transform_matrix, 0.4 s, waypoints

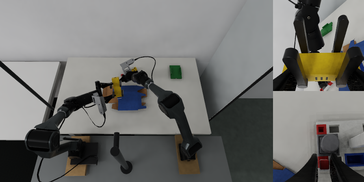R 473 60 49, 44 29 -85, 56 -83 0, 20. L 282 123 213, 53 -81 -26, -63 -17 -76, 68. Camera -160 -27 1014, 48 1 -88, 3 -100 0
right matrix: 0.703 0.560 0.439 0.473 0.477 -0.828 0.293 0.060 0.528 0.003 -0.849 0.049; gripper: 0.020
left matrix: -0.570 -0.631 0.526 0.282 -0.563 -0.167 -0.810 0.123 0.598 -0.758 -0.260 0.213; gripper: 0.068

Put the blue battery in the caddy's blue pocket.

right matrix: 0.628 0.625 0.463 0.451 0.503 -0.780 0.372 0.041 0.594 -0.001 -0.804 0.160; gripper: 0.019
left matrix: -0.390 -0.710 0.586 0.265 -0.522 -0.354 -0.776 0.150 0.759 -0.608 -0.233 0.213; gripper: 0.040
